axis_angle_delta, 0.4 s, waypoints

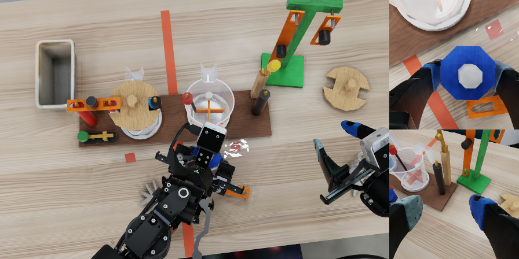R 246 -253 192, 84 36 -40, 40 -92 1, 48. L 268 -63 35, 47 -31 -83, -53 -85 2, 44. Camera 132 -15 817, 24 -4 -97, -15 -99 0

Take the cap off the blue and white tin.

right position: 0.0 0.0 0.0; rotation: -0.17 -0.06 0.98 0.1; gripper: 5.0
left position: 0.2 0.0 0.0; rotation: 0.14 -0.99 0.06 0.4; gripper: 6.2
